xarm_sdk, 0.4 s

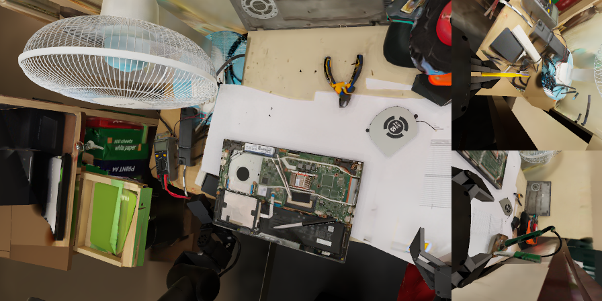R 247 -223 104, 94 17 -29, 19 -98 2, 107. L 163 307 -172, 65 18 -74, 40 -91 14, 9. Camera 325 -144 855, -5 44 -90, 18 -88 -44
right.set_servo_cartesian([246.9, -222.6, 104.2, 175.6, -73.1, 15.1])
right.set_gripper_position(850)
left.set_servo_cartesian([162.9, 306.5, -171.9, 169.6, -41.3, 30.7])
left.set_gripper_position(70)

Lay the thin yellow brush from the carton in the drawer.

left.set_servo_cartesian([151.4, 315.0, -144.0, 169.8, -41.3, 30.5])
left.set_gripper_position(0)
